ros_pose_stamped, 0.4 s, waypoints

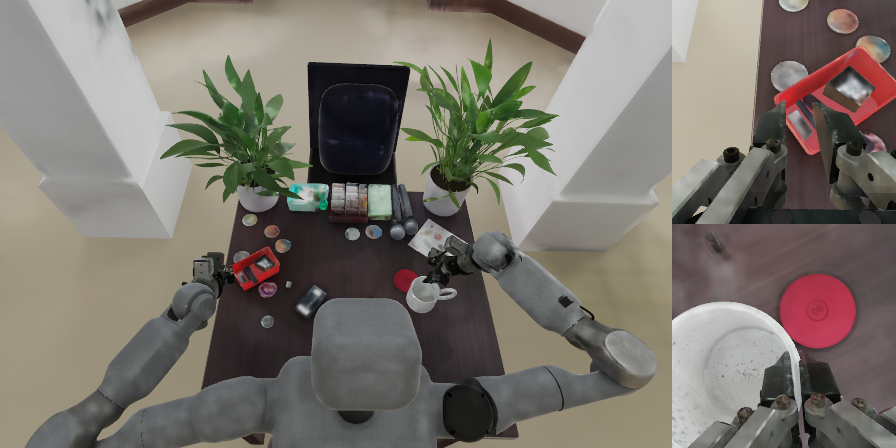R 432 -241 111, 14 39 -91, 94 -34 -1, 7. L 427 373 169, 71 1 -70, 1 -100 0, 19. Camera -154 47 1286, 56 0 -83, 3 -100 2
right_pose: {position: {x: 0.4319, y: -0.2408, z: 0.1115}, orientation: {x: -0.801, y: -0.560, z: -0.173, w: 0.125}}
right_gripper: {position: 0.0072}
left_pose: {position: {x: 0.4265, y: 0.3728, z: 0.1693}, orientation: {x: -0.923, y: -0.006, z: -0.385, w: 0.003}}
left_gripper: {position: 0.0188}

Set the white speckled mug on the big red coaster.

right_pose: {position: {x: 0.4860, y: -0.2208, z: 0.1052}, orientation: {x: -0.801, y: -0.560, z: -0.174, w: 0.124}}
right_gripper: {position: 0.0000}
left_pose: {position: {x: 0.4264, y: 0.3731, z: 0.1693}, orientation: {x: -0.923, y: -0.005, z: -0.385, w: 0.003}}
left_gripper: {position: 0.0193}
